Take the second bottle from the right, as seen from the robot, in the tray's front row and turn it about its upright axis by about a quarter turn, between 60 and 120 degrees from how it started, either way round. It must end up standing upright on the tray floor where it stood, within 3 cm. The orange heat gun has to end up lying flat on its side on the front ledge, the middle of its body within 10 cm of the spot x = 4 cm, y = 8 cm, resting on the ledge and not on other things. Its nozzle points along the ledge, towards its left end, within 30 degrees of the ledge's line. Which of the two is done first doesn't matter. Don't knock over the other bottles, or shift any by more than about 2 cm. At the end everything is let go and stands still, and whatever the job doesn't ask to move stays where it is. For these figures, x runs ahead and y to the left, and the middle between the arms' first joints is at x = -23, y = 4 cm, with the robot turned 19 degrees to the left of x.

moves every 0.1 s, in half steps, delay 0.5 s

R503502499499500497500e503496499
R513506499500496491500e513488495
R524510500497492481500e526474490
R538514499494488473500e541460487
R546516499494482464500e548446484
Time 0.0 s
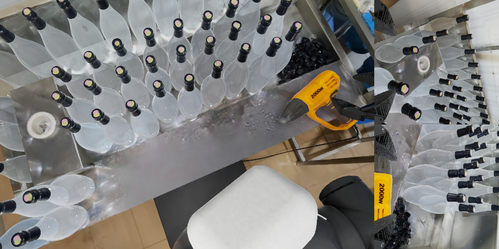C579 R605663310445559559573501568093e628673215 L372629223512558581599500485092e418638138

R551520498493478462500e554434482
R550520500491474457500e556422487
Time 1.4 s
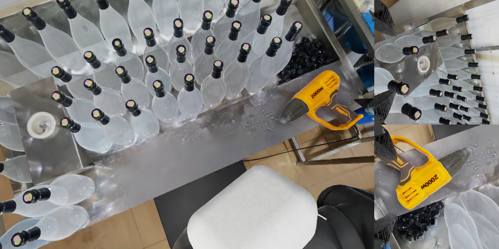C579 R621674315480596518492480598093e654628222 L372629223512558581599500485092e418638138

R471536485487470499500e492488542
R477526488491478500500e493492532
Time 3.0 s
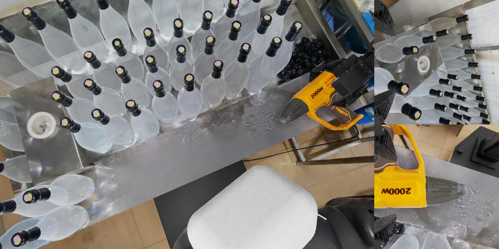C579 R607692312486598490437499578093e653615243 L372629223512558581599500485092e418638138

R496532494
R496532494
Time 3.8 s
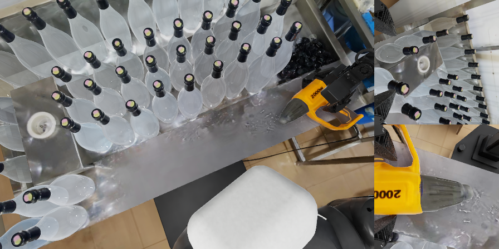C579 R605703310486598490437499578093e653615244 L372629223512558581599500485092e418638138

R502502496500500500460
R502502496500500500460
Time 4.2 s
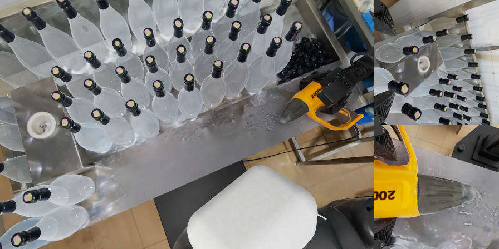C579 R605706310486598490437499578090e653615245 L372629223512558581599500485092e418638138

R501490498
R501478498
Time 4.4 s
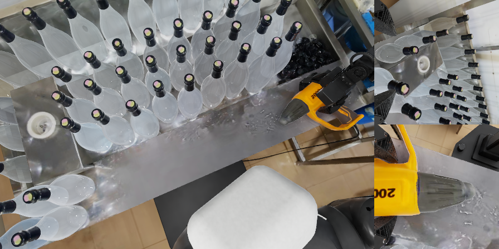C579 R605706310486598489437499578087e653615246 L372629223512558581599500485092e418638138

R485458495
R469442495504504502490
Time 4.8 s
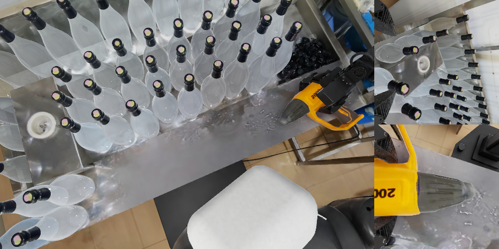C579 R605706310486598489437500577087e653615245 L372629223512558581599500485092e418638138

R423438471504506502490
R425438472504508502490
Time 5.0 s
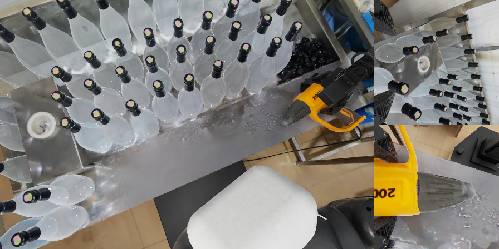C579 R605704308487598487437501578087e653615245 L372629223512558581599500485092e418638138

R438450477504506502490
R453460484
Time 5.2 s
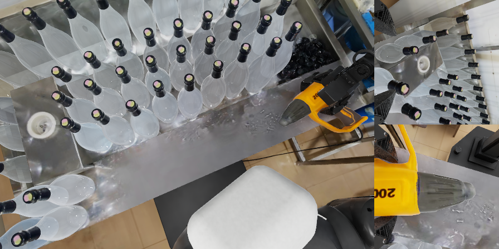C579 R602699307487598488439501580087e653615243 L372629223512558581599500485092e418638138

R474476495
R489488504
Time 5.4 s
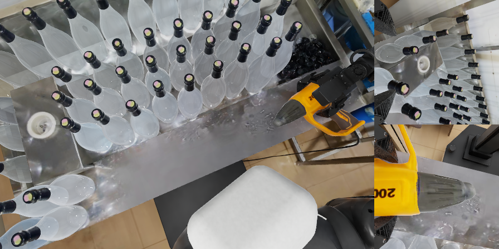C579 R595693304486598489443501582087e653615242 L372629223512558581599500485092e418638138

R498494505
R498496504
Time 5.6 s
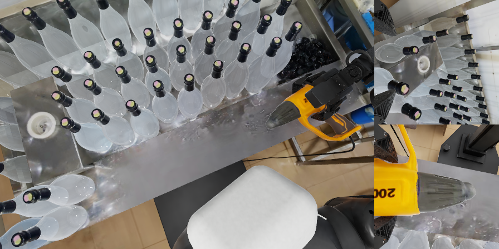C579 R588688301485598489446501584087e653614243 L372629223512558581599500485092e418638138

R498496504
R498494504
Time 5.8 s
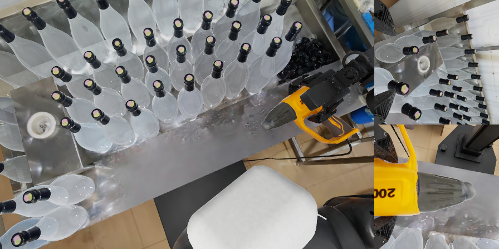C579 R585685299485598490446501584087e653614244 L372629223512558581599500485092e418638138

R498496504
hold
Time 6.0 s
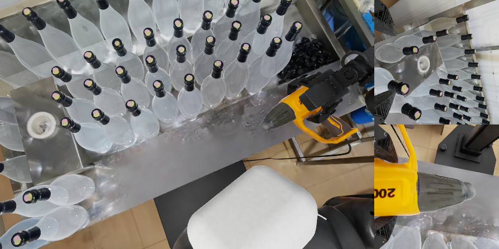C579 R584685299485598490446501584087e653614244 L372629223512558581599500485092e418638138

hold
hold
R488502497500502500490
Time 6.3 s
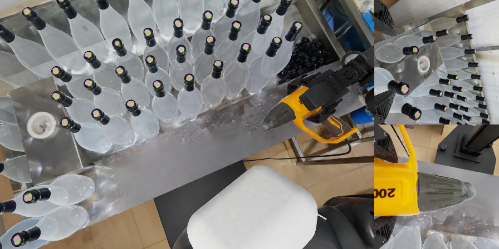C579 R584685299485598490446501584087e653614244 L372629223512558581599500485092e418638138

R479504493
R470506489
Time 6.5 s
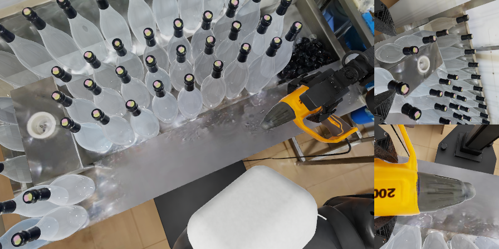C579 R584684299485598491446500584087e653614244 L372629223512558581599500485092e418638138

R472506490500502500490
R470508489
R471508487
R471508487
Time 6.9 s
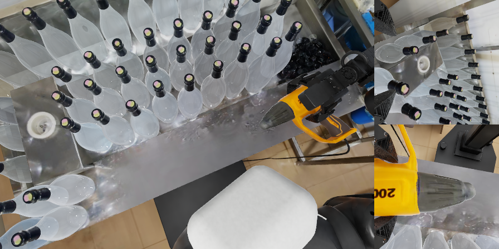C579 R583684299485598491447500585087e653614245 L372629223512558581599500485092e418638138

R481506489
R480506491
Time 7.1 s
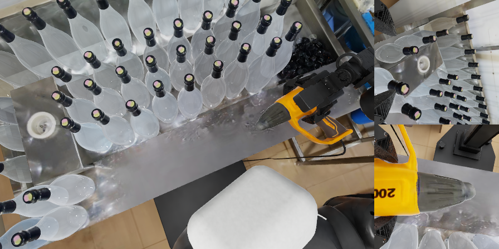C579 R580685298485598491447499585087e652615247 L372629223512558581599500485092e418638138

R476508490498502499490
R471508487
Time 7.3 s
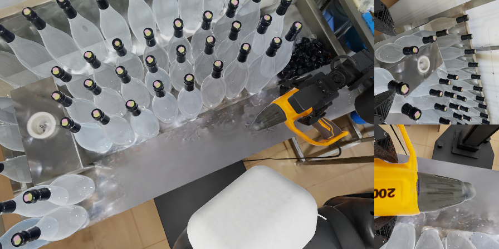C579 R577685298485599492448499586087e652615249 L372629223512558581599500485092e418638138

R471508487
R473508488500500500490
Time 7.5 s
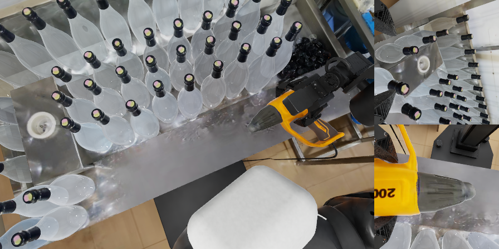C579 R574686297485598492448499585087e651615251 L372629223512558581599500485092e418638138

R473508488
R473508488
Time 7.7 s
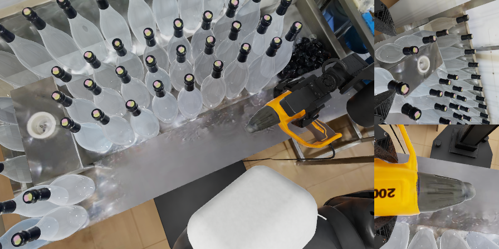C579 R572686296485599492449499586087e650615253 L372629223512558581599500485092e418638138

R480506491
R481506489498502499490
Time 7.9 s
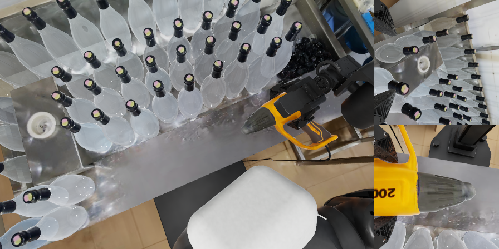C579 R569687295485599492449500586087e649615255 L372629223512558581599500485092e418638138

R476508490
R471506487
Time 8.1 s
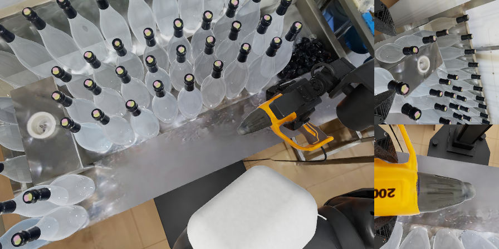C579 R567687294485599492450499586087e648615258 L372629223512558581599500485092e418638138

R472506490
R472506490
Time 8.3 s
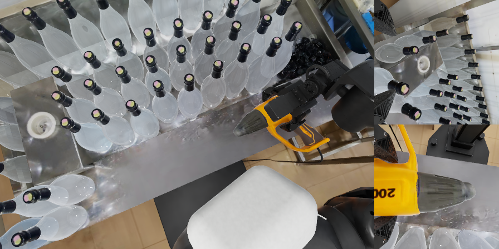C579 R564688294485599492449499586087e647615261 L372629223512558581599500485092e418638138

R471506492500500500490
R472506490
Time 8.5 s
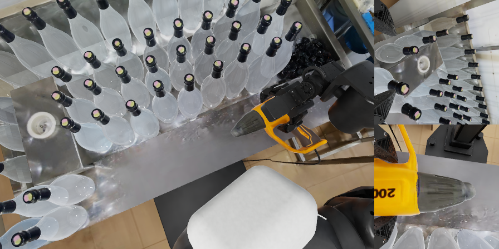C579 R562689293485599492451500587087e645616263 L372629223512558581599500485092e418638138

R480504491
R480504491500500500490
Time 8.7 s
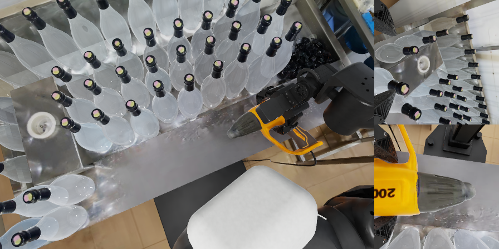C579 R559689292485599492451500587087e643616266 L372629223512558581599500485092e418638138

R475506491
R472506490499500502490
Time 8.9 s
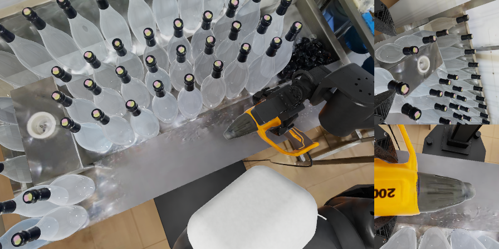C579 R557690291485599492451500587087e642616268 L372629223512558581599500485092e418638138

R472508490
R472508490500502500490
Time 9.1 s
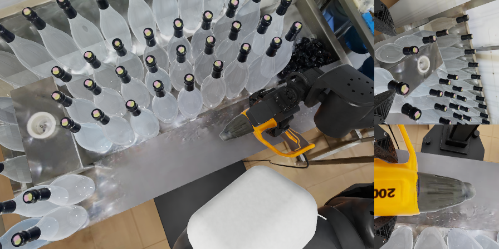C579 R554690290485599492451500587087e639616272 L372629223512558581599500485092e418638138

R472506490
R470506489
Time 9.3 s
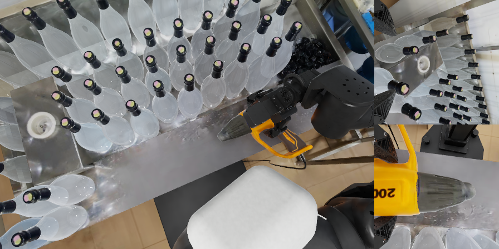C579 R553691290485599492452500588087e638616274 L372629223512558581599500485092e418638138

R479504493
R479504493
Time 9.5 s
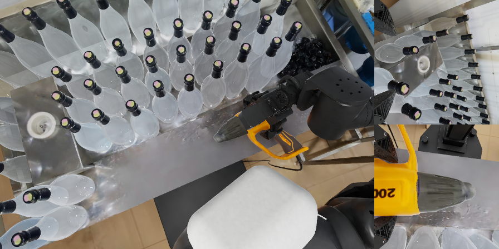C579 R549691289484598492452500588087e635617277 L372629223512558581599500485092e418638138

R476506494500502500490
R472506490
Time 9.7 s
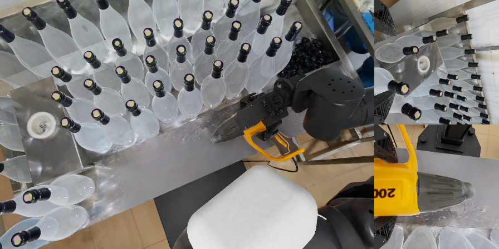C579 R547692288484598492453500588087e632617280 L372629223512558581599500485092e418638138

R471506492e462498527
R469506491500502500490e460496526
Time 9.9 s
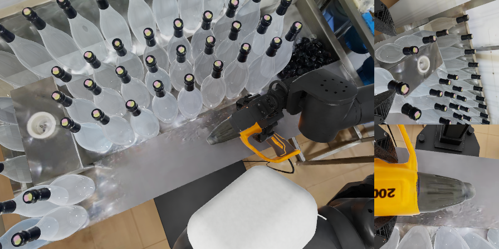C579 R544693287484598492453500588087e629618283 L372629223512558581599500485092e418638138

R472504494
R470504493
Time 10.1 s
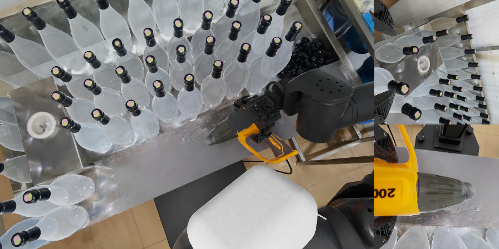C579 R543693286485598492453500588087e627619284 L372629223512558581599500485092e418638138

R479504493
R479506493
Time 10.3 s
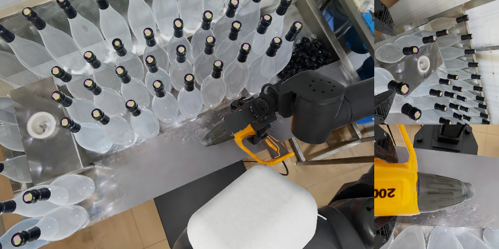C579 R540694285484599492454499589087e624620287 L372629223512558581599500485092e418638138

R475508491498502499490e467496516
R470508489e462494518
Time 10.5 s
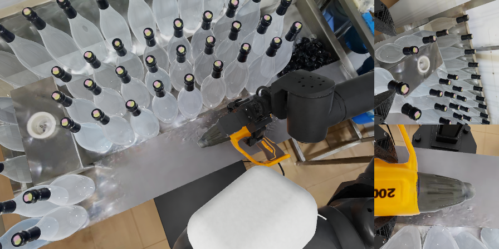C579 R537694284485599493454500589087e620620289 L372629223512558581599500485092e418638138

R472504494
R472504494
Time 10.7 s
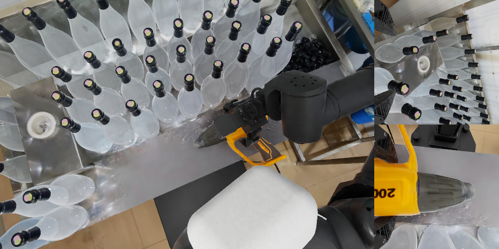C579 R534695284485599493455499589087e616621292 L372629223512558581599500485092e418638138

R470506489499502502490
R468508488e464494513
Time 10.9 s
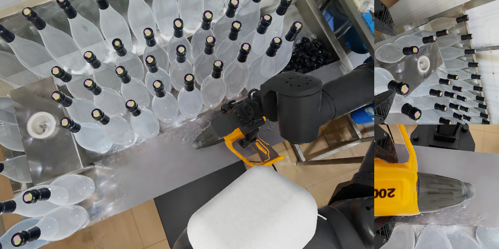C579 R532695283485599493455499589087e613622293 L372629223512558581599500485092e418638138

R481504494
R482506496
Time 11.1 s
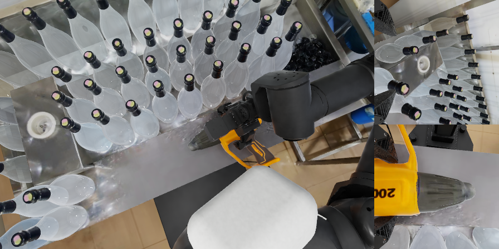C579 R530696282485599492455500589087e610621295 L372629223512558581599500485092e418638138

R478512495
R473514488e467488510
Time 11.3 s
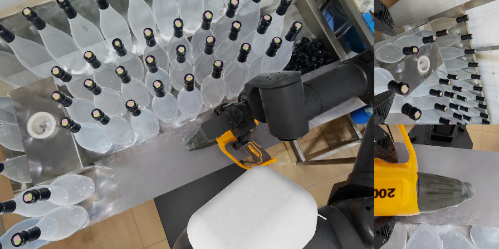C579 R527697281485599493456499590087e605623296 L372629223512558581599500485092e418638138

R476514490e470480509
R485518495
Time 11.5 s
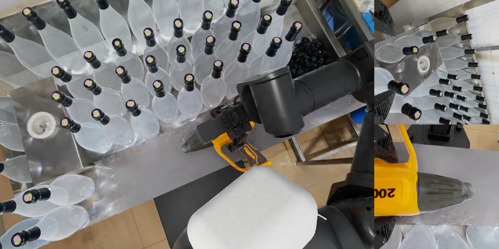C579 R524697280484598493456499590087e602623298 L372629223512558581599500485092e418638138

R487524499
R493528495e490488502
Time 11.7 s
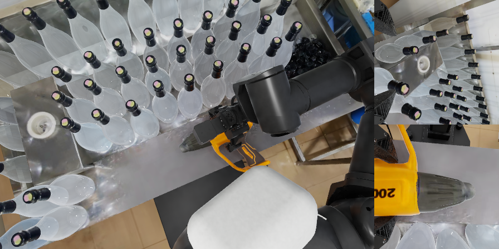C579 R522698280484598493456499590087e600623298 L372629223512558581599500485092e418638138

R498530495e495478502
R505520502
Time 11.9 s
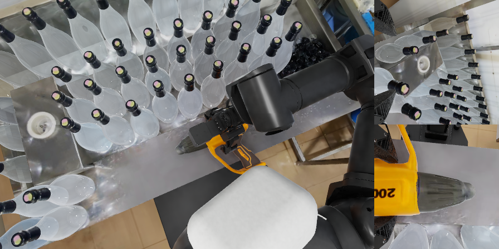C579 R519699279483598493456499590087e597622299 L372629223512558581599500485092e418638138

R505514502
R500506500500500500514
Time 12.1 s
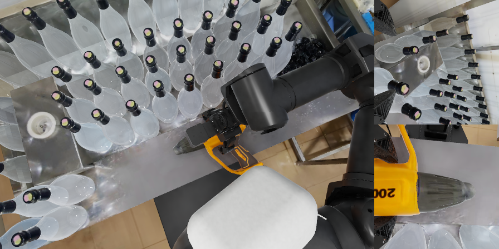C579 R518701279484598493456499590087e595621300 L372629223512558581599500485092e418638138

R500504500498500499506e497484501
R501502498498500499505e497484501
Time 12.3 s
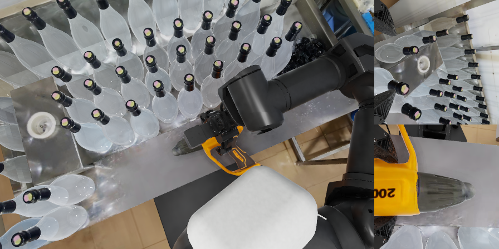C579 R516704278483598493456499590087e595621300 L372629223512558581599500485092e418638138

R505504502
R504504500
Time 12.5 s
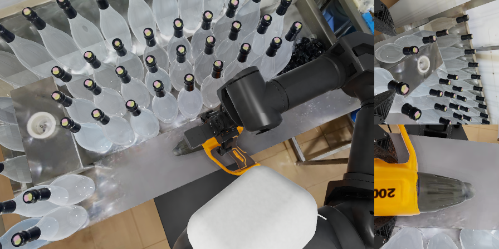C579 R517705278484598493456499590087e595620300 L372629223512558581599500485092e418638138

R503504499
R502504496
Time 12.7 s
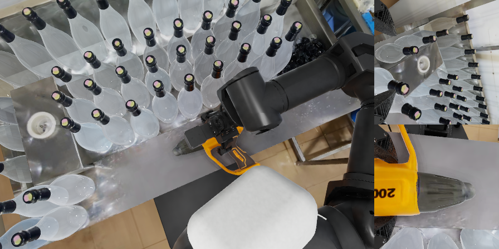C579 R517706278484598493456499590087e595620300 L372629223512558581599500485092e418638138

R503492497
R506478501
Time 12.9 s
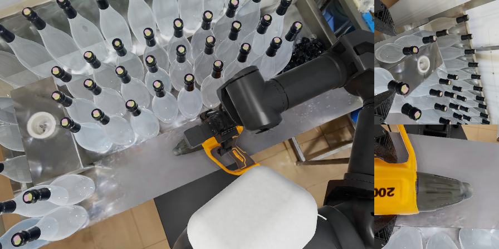C579 R516705278483598493456499590091e595618300 L372629223512558581599500485092e418638138

R506452507e508442497
R509432508e514422493
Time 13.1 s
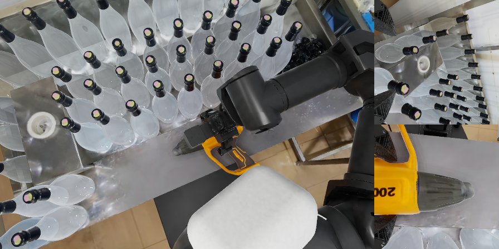C579 R517706279484598493456499590092e595618300 L372629223512558581599500485092e418638138

R522414519504502500500
R529406524
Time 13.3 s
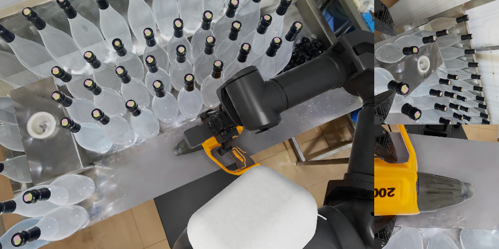C579 R517706278484598493456500590092e594618300 L372629223512558581599500485092e418638138

R535404530504506500468
R543408536505508498468e550420461
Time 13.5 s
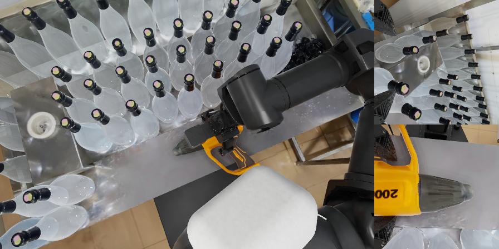C579 R518703278484598491456501590092e595615300 L372629223512558581599500485092e418638138

R548412534503508497473e555420454
R554414541506510496488
